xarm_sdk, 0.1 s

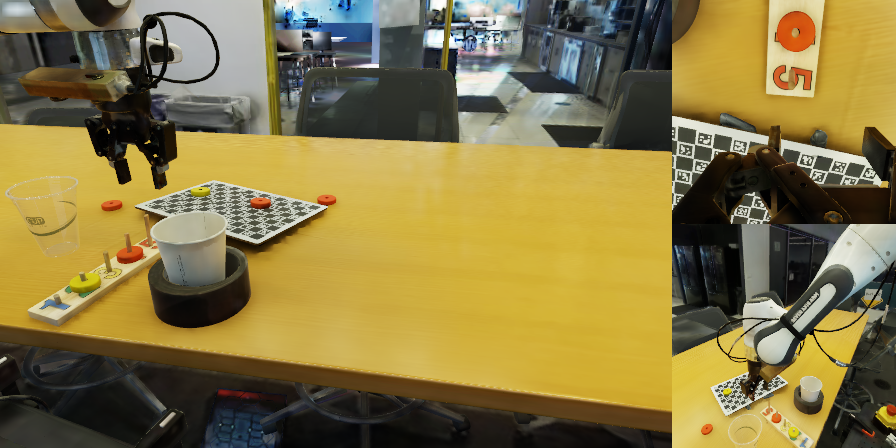R 488 164 105, 2 0 -100, -7 100 0, 60. Camera -8 -364 349, 83 34 -44, 38 -93 -1
arm.set_servo_cartesian([488.0, 164.2, 105.2, -180.0, 1.1, -176.2])
arm.set_gripper_position(610)

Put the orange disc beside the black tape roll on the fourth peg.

arm.set_servo_cartesian([516.6, 193.5, 93.3, -179.9, -0.1, -176.1])
